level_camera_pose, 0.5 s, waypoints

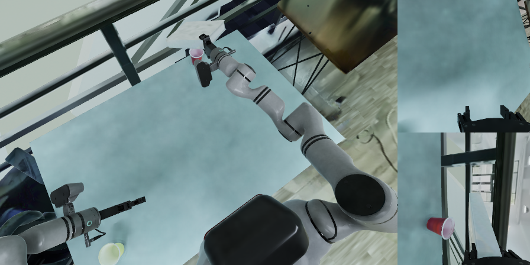R 19 632 621, -35 42 84, -27 -90 34, 40. L -214 680 -4, 51 81 28, 80 -57 20, 64. Camera 855, 0 94 34, 100 0 0
R505658405465542584473410534040 L447670249551581528580443520064

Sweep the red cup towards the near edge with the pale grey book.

R505662406467548581471413540000
